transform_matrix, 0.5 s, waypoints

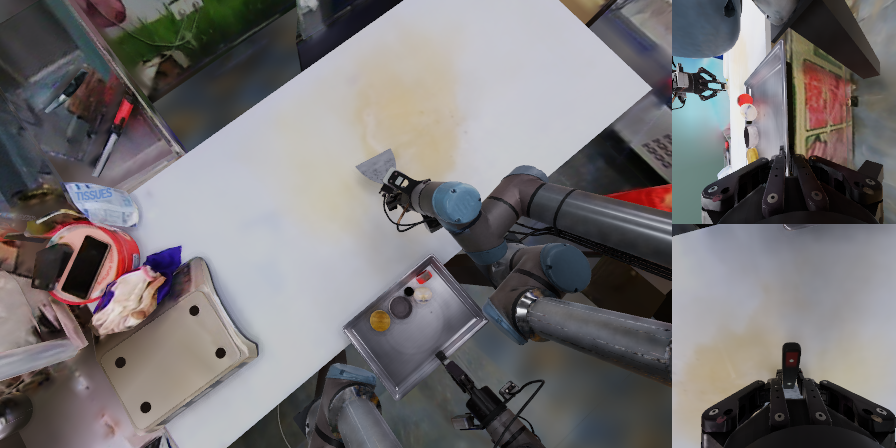R 390 -201 103, 35 -8 -93, 18 98 -2, 26. L -38 -5 58, 80 0 -60, -60 0 -80, 7. Camera 332 78 904, 12 -10 -99, -62 -78 0
right matrix: -0.920 0.176 0.351 0.390 0.157 0.984 -0.081 -0.201 -0.359 -0.019 -0.933 0.103; gripper: 0.026
left matrix: 0.005 -0.598 0.802 -0.038 -1.000 -0.004 0.002 -0.005 0.002 -0.802 -0.598 0.058; gripper: 0.007

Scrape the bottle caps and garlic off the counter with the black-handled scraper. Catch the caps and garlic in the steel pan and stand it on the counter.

right matrix: -0.786 0.244 0.568 0.412 0.195 0.970 -0.147 -0.240 -0.587 -0.005 -0.810 0.035; gripper: 0.000
left matrix: -0.001 -0.595 0.804 0.128 -1.000 -0.004 -0.004 0.048 0.006 -0.804 -0.595 0.056; gripper: 0.000
